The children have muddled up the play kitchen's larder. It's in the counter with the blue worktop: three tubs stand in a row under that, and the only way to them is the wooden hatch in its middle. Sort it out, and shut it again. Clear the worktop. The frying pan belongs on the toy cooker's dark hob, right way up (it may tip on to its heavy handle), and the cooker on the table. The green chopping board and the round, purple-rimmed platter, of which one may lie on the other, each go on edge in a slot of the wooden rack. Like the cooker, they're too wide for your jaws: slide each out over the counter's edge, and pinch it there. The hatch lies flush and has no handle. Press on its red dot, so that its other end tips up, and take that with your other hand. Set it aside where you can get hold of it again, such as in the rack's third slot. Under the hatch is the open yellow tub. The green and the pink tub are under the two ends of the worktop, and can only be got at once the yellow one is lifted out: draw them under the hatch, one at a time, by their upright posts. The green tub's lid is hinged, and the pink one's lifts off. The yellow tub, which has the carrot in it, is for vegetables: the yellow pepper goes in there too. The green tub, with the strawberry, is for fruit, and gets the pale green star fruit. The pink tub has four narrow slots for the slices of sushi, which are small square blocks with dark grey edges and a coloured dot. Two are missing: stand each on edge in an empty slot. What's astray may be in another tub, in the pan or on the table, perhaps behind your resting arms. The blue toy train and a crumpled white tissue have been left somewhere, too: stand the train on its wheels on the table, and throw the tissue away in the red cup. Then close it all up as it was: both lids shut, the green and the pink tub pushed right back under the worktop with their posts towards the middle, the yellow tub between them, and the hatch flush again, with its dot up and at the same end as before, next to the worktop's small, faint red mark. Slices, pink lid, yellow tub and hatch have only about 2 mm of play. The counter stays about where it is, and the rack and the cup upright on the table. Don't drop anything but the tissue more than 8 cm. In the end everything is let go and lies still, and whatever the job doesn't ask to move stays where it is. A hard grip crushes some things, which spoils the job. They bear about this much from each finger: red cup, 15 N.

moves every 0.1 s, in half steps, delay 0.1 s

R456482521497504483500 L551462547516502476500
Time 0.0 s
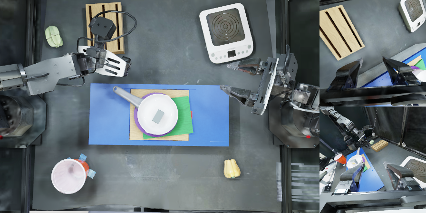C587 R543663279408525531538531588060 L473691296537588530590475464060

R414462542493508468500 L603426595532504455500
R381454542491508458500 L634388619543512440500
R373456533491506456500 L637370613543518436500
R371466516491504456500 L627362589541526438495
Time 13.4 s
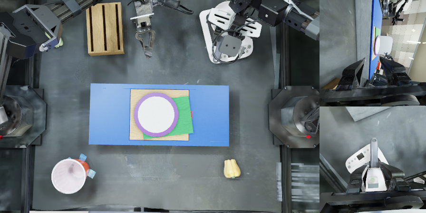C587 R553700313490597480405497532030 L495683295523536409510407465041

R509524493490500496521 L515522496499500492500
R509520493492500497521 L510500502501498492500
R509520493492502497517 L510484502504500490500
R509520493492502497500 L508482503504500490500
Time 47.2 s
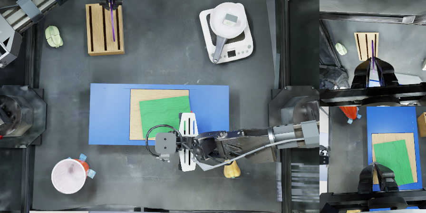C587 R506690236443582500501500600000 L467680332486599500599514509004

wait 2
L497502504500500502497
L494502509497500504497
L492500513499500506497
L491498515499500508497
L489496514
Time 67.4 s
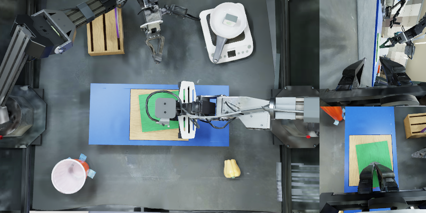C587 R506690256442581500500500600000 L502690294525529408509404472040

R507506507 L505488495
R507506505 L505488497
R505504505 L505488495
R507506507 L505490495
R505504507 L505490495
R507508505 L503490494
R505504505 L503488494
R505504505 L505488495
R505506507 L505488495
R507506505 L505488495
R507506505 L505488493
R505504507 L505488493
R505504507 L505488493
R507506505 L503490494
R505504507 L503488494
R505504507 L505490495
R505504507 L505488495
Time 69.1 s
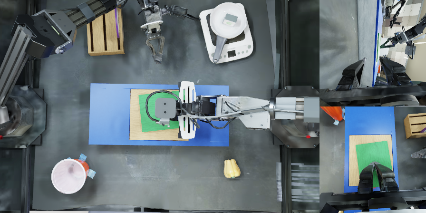C587 R506690256442581500500500600000 L502690294525529408508404472040

R507506507 L503488494
R507506507 L503490494
R505504505 L503490494
R505504505 L505490495
R505504507 L505490495
R505488495 L503488494
R505474485 L503488494
R503474460 L505488497
R495474436 L503490494
R493482426 L503490494
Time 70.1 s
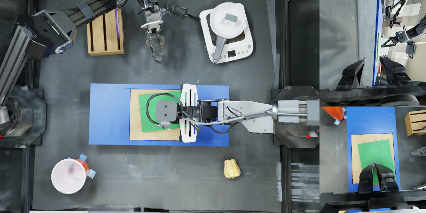C587 R507688253444583501502501600000 L502690294525529408508404472040

R493484424 L505488495
R495498446 L503490494
R496514467 L503488496
R494526489 L503490494
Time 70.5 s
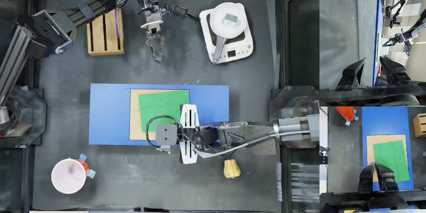C587 R507687241443582500501501600000 L502690294525529408508404472040

R498536498 L505488495
R502530498 L503490494
R504518501 L503490494
R506512503 L503488494
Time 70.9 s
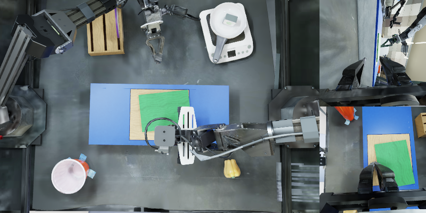C587 R505690240442581500501501600000 L502690294525529408508404472040

R505510507 L503488494
R504508523 L503490494
R506510538 L503488494
R505508554 L503490494
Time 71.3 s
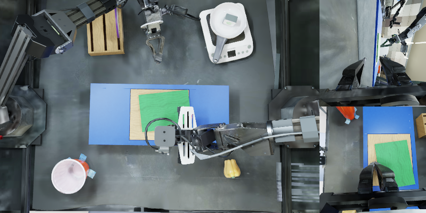C587 R505691241442581499499500600000 L502690294526529408508404472040

R506506560 L503490496
R508506548 L503490496
R507508544498506498500 L503492496
R508508538 L502490498
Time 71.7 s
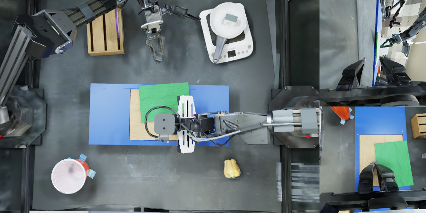C587 R505691247442581499499500600000 L502690294526529408508404472040

R507506540 L503492496
R508506536 L503492496
R509508532 L503492496
R507506530 L503494496
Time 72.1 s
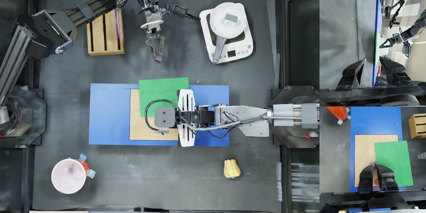C587 R505691251441581499499500600000 L502689294526528408508404473040

R507506530 L500494498
R507506530 L501494496
R507508528 L500494498
R506506521 L500494498
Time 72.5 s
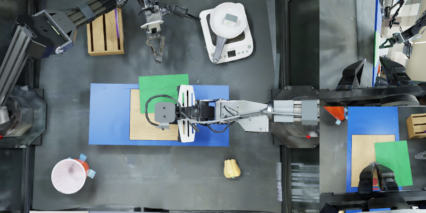C587 R505691254441581499499500600000 L502689294526528408507404473040

R505506517 L500494498
R506506511 L500494498
R506506513 L500494498
R506506511 L500494498
R506506511 L500494498
R506508511 L500494498
R506506513 L500494498
R506506513 L500494498
R506506511 L500496498
R506506511 L500494498
R506506511 L500494498
R506508511 L500494498
R506508511 L500494498
R507506509 L500494498
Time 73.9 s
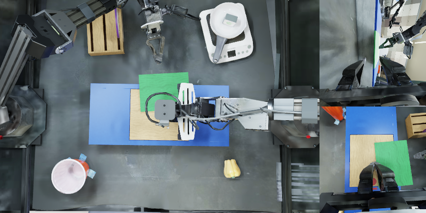C587 R505691255442581500500500600000 L502689294526528408507404473040

R505506509 L500496498
R507508509 L500496498
R505506509 L500494500
R505506509 L500496498
R505506507
R507508507 L500494498
R505506509 L500494500
R507506509 L500496500
R507508507 L500494498
R505506507 L500496500
R507480497 L506496479
R508456489 L509500461
R537450486500502488500 L511500447
R561454488500500478500 L511502447
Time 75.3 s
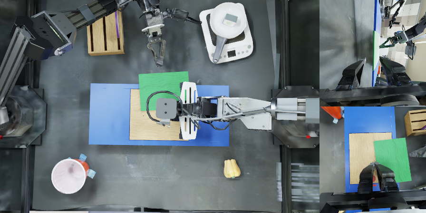C587 R508689256445583501502500600000 L503689290526528408506404472040

R585450490500500476500 L510500453
R596446494499502480500 L507500459
R604430496499500492500 L502500474
R612424495 L500500488
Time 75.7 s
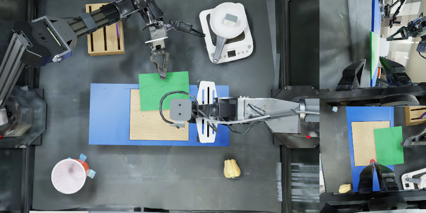C587 R523679255455590501502500600000 L505690282525528408506404472040

R616418496500500502500 L498488500
R616416496 L498478502
R576450497 L498470498500500500460
R535484498 L498470498500500500460
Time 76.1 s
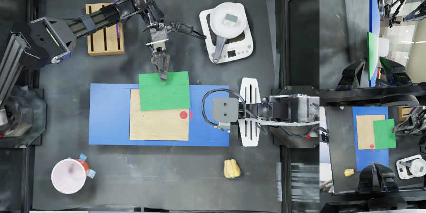C587 R542664254453588501502500600000 L506688281526528408506404472033

R508506499 L498474498500500502475
R502508498 L499474496500500502495
R500508500 L498480498
R500510498 L499484496
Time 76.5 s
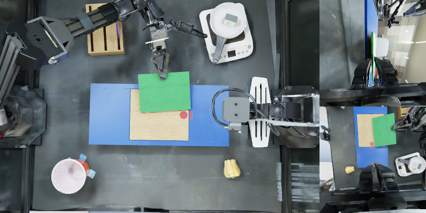C587 R544662254454589501502500600000 L505684280525529408506404472005

R500510498 L500490498
R500510498 L498492500
R500508500 L500462502
R500506500 L497434506
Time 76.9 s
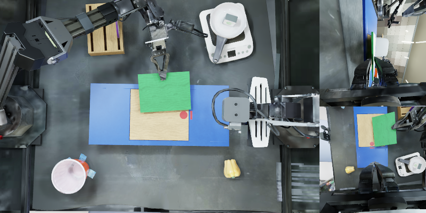C587 R544662254454589501502500600000 L505683280525529408507404472005

R500506500 L500406514
R500508498 L500396524
R500508500 L486394524502496498497
R500506500 L470394523504494501497
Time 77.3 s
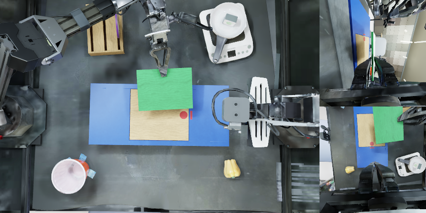C587 R544662254454589501502500600000 L505669281524529407508404472005

R500506500 L436402528512480512497
R500508500 L410414529520468524497
R500508500 L378434546532450540497
R500506500 L361454563542438552497
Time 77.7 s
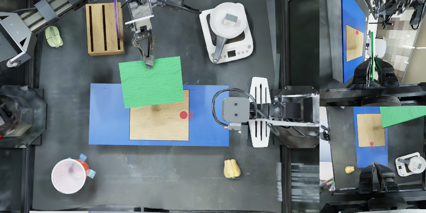C587 R544662254454589501502500600000 L494652283531539413520408465005

R500508500 L350480584550426563497
R500508500 L345500599555418568497
R500508498 L351526610556414573497
R498506500 L356544617556414575497
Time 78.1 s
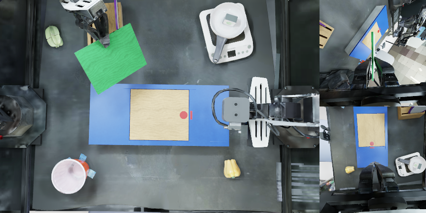C587 R544662254454589501502500600000 L468645296541575448567437460005

R500506500 L376566619552420572497
R500506498 L392578617551426568497
R500508500 L423594606541438558497
R500508498 L449600597534450549497
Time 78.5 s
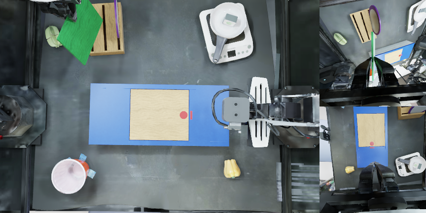C587 R544662254454589501502500600000 L448653314520598492597479489004

R500506500 L482606568521470534497
R498506500 L502608549510486522497
R500508500 L505602531504494515497
R500506500 L499598518500496510497
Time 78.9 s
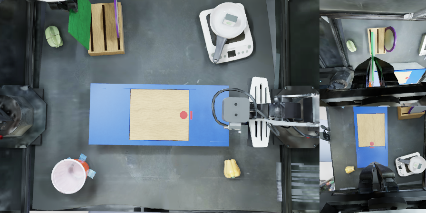C587 R544662254454589501502500600000 L446667324505600507600495504004

R500508498 L496570510499496508497
R500508498 L493546507499498508497
R500506500 L493530505499498508497
R500508500 L493528505499498508497
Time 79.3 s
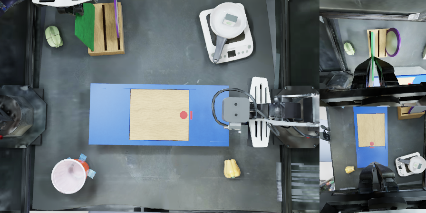C587 R544662254454589501502500600000 L446674325504600508600495505004

R500508500 L493528507497498508497
R500506500 L493526507499498508497
R500508500 L491526505497498508497
R500506500 L493526507499498508497
R500504500 L493524507499498508497
L493524507499498508497
R500504500 L493524505499498508497
L491524505499498508497
R502504500 L493524505499498506497
L493526505497498508497
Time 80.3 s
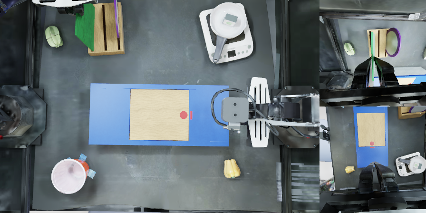C587 R544663254454589501502500600000 L446675325504600508600496505004

L493524507499498508497
L493524505499498506497
L493524505499498506497
L493524507497496508497
L493522507497496508497
L493522507499496506497
L495520507499498506497
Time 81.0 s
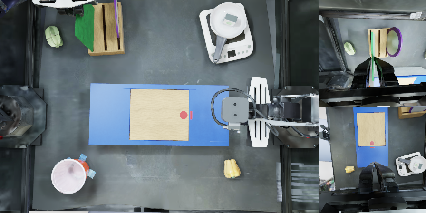C587 R544663254454589501502500600000 L446675325503600507600496505004

L495520507499498506497
L495520507499498506497
L493520507499498506497
L493522507499498506497
L494524509498496510497
L494528513497496516497
L495530517497496520497
L499528520499496520497
L499522516500496514497
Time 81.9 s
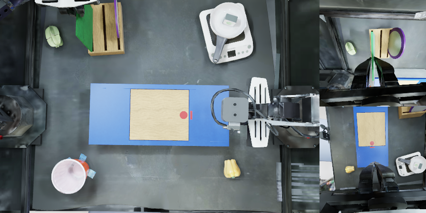C587 R544663254455589500502500600000 L446677326498600505600502506004

L498518514500496510497
L498516512501498506497
L498516512501498506497
L496516511501498506497
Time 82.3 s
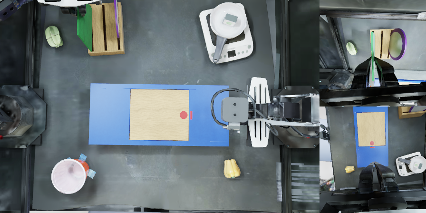C587 R544663254455589500502500600000 L446678326495600505600505507004

L496516511501498506497
L498516510
L496516511501498506497
L498516512
L496512510
L499506506
L499506504
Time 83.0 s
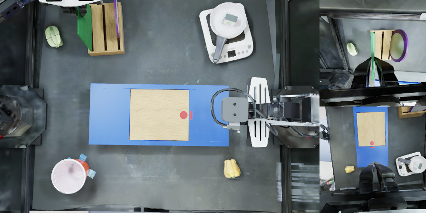C587 R544663254455589501502500600000 L446679327493600505600507507004

L499506504
L499506504
L501506504
L499504504
L499506504
L499506504
L499504504
L499506504
L499506504
L499506504
L499506504
L497506504
L497506504
L497506504
L497506508
L497506506
L497504508
L497508508
L495512505498498502497
L495512505
L497514506
L497514504497498504497
L495516505
L495518503
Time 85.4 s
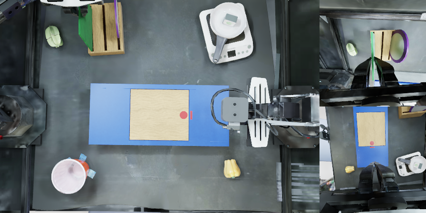C587 R544663254455589501502500600000 L446680327493600504600507507004

L500500500500500500497
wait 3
L497502504
L495504503
L495508505
L493512505500498500497
L491512505
L489516502
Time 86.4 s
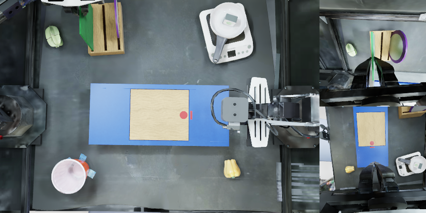C587 R544663254455589501502500600000 L447680328494600505600506507004

L487520504497496504497
L485518504
L483518503497496504497
L481518503497496504497
L481516505497496504497
L481516505497494504497
L479512506497494504497
L478512508497494504497
L479514506497494504497
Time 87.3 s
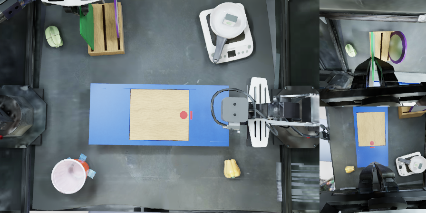C587 R544663254455589501502500600000 L447680328494600506600505507004

L479514506497494504497
L483516503497496504497
L483518503497496504497
L483516505497496504497
L481516505497496504497
L481516505497496504497
L483514503497496504497
L483516503497496504497
L483514503497496504497
L483514503497496504497
